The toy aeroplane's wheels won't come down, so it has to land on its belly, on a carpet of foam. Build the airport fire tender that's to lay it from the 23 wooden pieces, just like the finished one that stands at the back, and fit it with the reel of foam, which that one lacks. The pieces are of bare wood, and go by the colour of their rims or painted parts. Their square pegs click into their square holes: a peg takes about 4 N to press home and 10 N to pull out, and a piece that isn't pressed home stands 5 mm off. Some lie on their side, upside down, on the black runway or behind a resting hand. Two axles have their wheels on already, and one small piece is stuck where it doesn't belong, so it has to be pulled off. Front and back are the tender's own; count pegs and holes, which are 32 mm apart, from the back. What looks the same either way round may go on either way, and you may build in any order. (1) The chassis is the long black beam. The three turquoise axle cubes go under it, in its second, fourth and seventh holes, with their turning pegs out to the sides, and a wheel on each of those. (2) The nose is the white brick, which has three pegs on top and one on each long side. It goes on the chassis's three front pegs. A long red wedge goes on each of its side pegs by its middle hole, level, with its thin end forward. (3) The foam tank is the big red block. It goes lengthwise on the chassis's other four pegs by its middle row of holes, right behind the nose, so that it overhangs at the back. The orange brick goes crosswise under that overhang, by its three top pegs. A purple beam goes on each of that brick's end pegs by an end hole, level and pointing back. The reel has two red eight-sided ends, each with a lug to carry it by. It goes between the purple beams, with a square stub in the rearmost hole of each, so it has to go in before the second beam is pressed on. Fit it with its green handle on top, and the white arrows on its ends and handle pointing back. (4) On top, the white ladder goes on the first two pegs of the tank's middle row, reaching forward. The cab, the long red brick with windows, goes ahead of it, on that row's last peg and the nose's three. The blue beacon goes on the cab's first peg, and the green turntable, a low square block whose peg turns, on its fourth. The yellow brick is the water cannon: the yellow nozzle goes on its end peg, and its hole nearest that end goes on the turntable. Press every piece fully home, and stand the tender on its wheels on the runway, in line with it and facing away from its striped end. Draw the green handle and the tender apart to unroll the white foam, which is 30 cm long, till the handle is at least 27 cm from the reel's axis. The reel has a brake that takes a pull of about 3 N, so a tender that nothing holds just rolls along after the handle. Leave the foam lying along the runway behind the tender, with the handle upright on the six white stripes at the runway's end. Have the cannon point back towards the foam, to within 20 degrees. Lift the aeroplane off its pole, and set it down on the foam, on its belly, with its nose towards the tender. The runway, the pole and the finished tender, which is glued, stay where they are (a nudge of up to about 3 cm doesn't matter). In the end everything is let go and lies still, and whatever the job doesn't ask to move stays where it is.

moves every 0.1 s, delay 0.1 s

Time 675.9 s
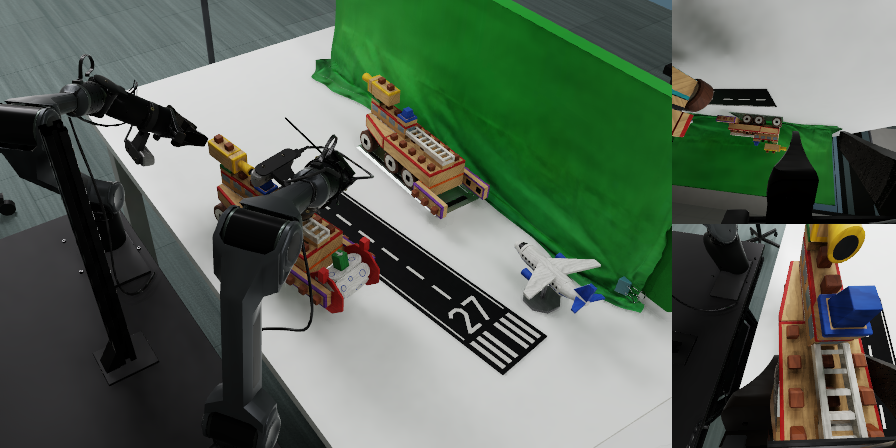C542 R472716493458581541569499573095 L425716556568563536446510584052

R516459540512503499490
R514459536512503499490
R515458537513503499490
R517457539514503499490
R514457535513503499490
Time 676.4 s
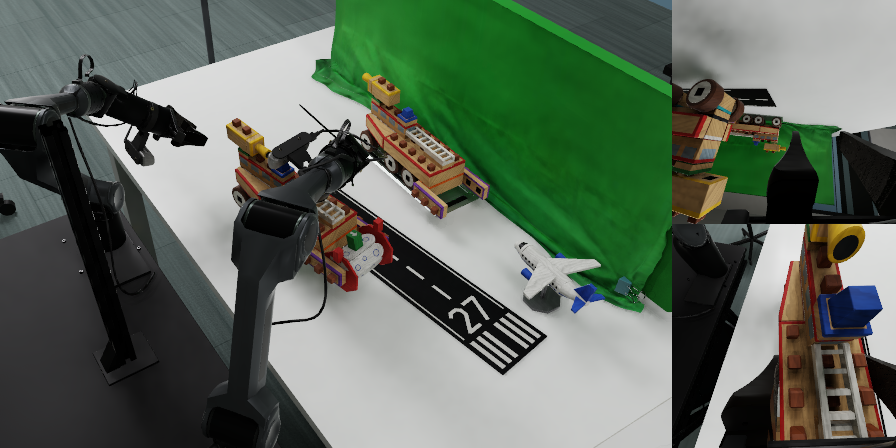C542 R478716506459580543570497572095 L424716556568563537446510584052

R516457537514504498490
R518456539514504498490
R515455535514503498490
R515455533515504498490
R513454529515504498490
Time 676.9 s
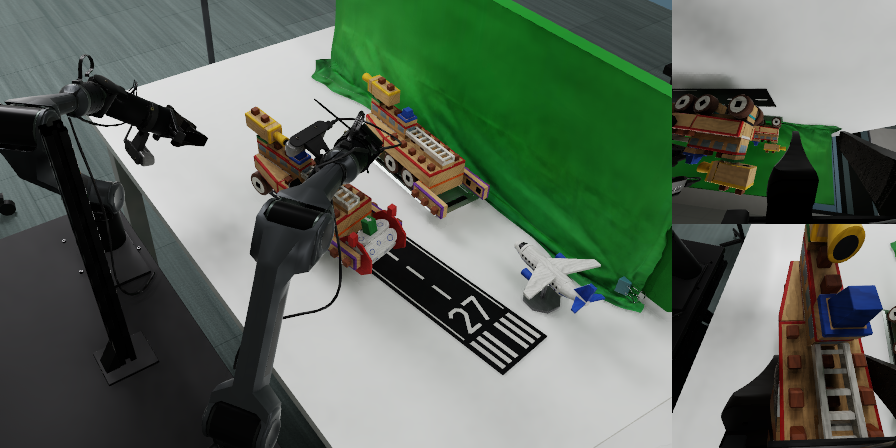C542 R485719518462580546571494570095 L424716556568563537446510584052

R512453528515503498490
R510451525515503498490
R507449520514503498490
R506448517514503498490
R505447516514502498490
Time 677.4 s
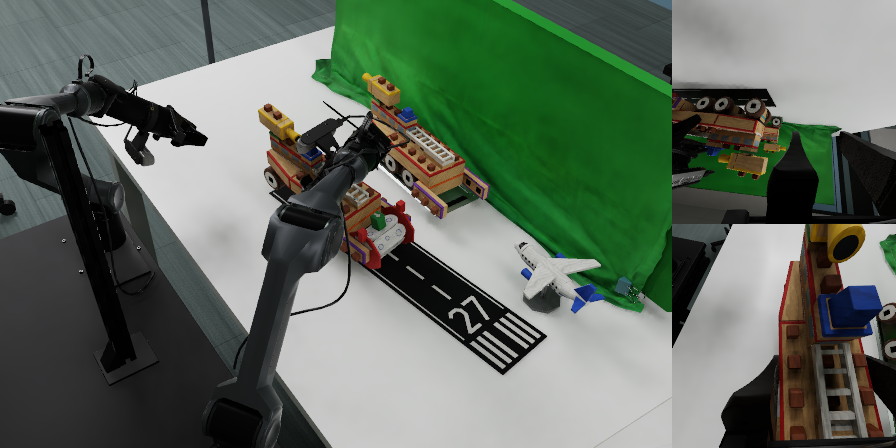C542 R490722525464579549573491568095 L424716556568563537446510584052

R505446516515502498490
R505445515515502498490
R505445515515503498490
R505445515515503498490
R504444514515503498490
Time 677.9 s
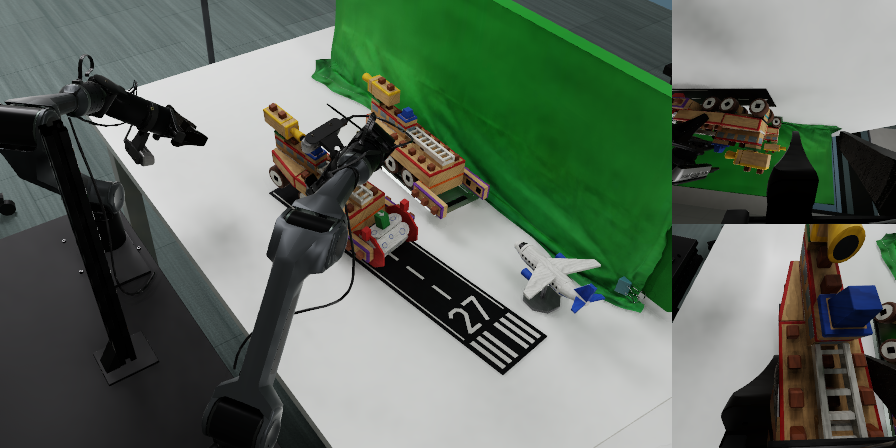C542 R492724529465579550573490568095 L424716556568563537446510584052

R502443512514502498490
R501441510514502498490
R500440509514502498490
R499440509514502498490
R499440509515502498490
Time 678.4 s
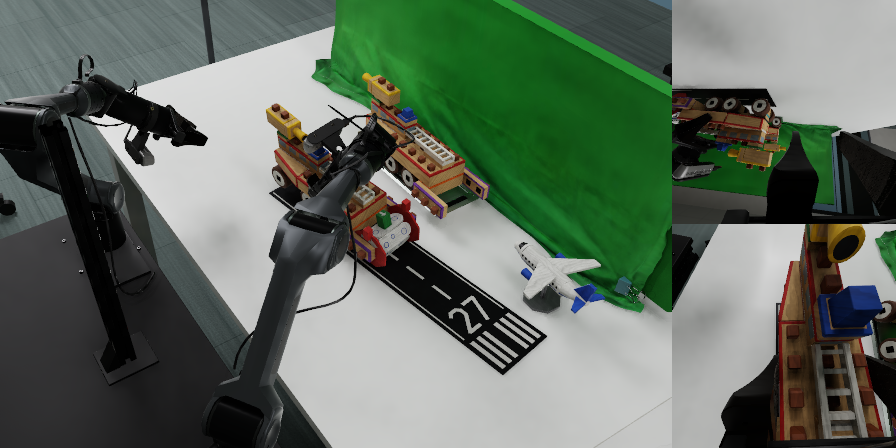C542 R493724530465579550573490567095 L424716556568563537446510584052

R499446507513501498490
R499455506511501499490
R500469504508501499490
R501486502504501500490
R502498501
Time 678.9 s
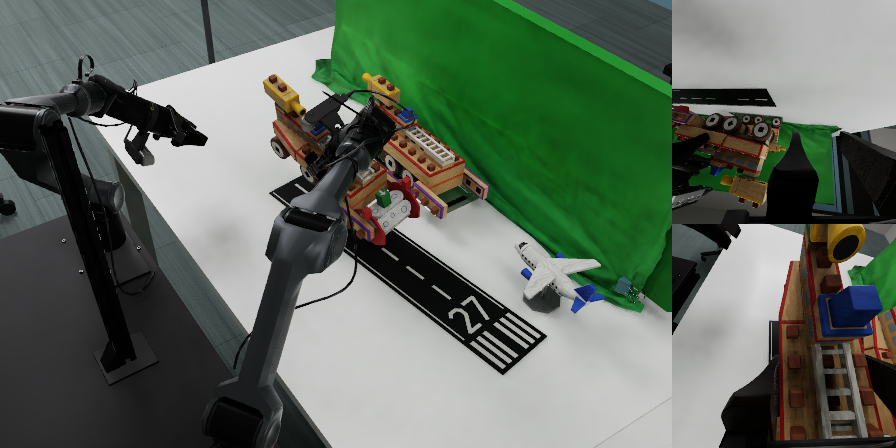C542 R492709532466573560574481565095 L424716556568563537446510584052

R502505500
R502506500
R501506500
R500505500
R500505500
R500504500
R500503501
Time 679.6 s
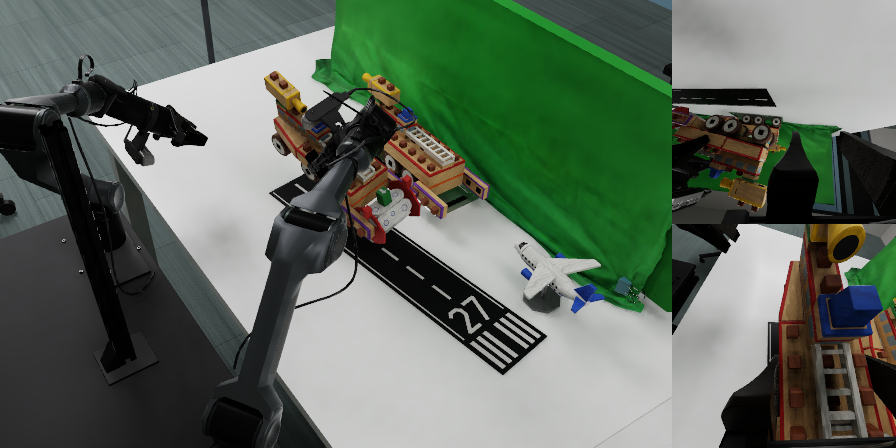C542 R493709532467573560574481564095 L424716556568563537446510584052

R500502500
hold
hold
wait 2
R500507497497500498490
R500515494494500497490
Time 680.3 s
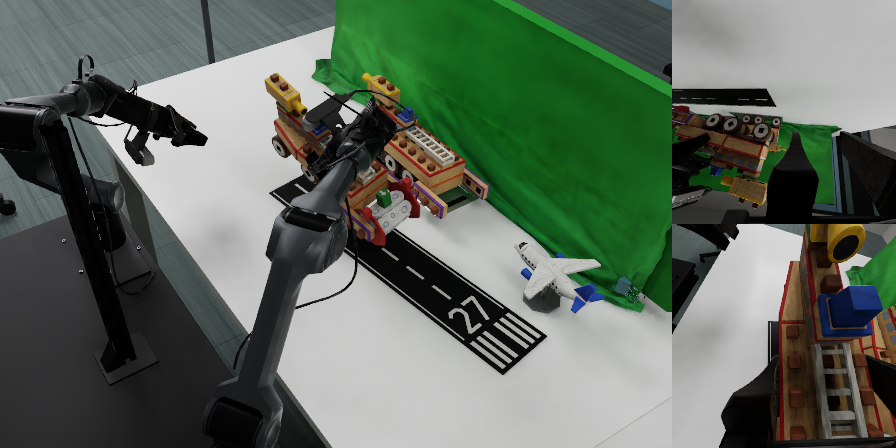C542 R493710532467573559574482564095 L424716556568563537446510584052

R499523491490500497490
R498527489488500497490
R498527492490500499490
R498527495492499501490
R497520497494499502490
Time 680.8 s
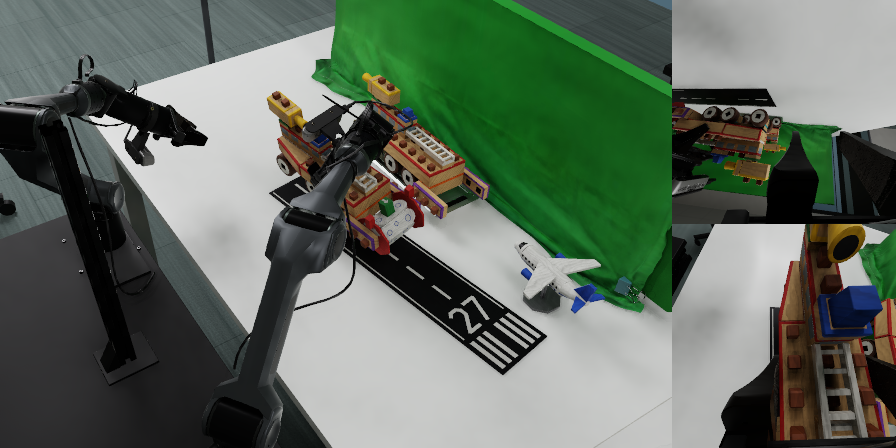C542 R494718530471580553574484565095 L424716556568563537446510584052

R497517498495499503490
R497514499496499503490
R498510499497499502490
R498509499498499502490
R498508499498499502490
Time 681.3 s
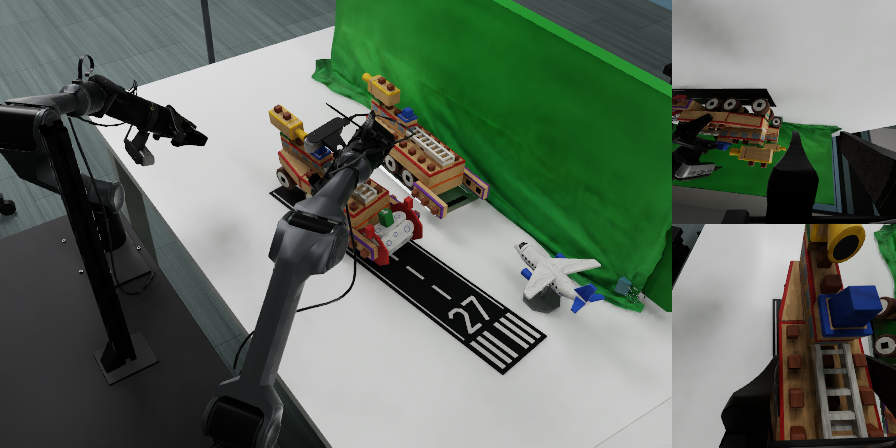C542 R494725530469582549574489566095 L424716556568563537446510584052

R498507499
R499508499498499502490
R499508499498499502490
R499505499
R500504498
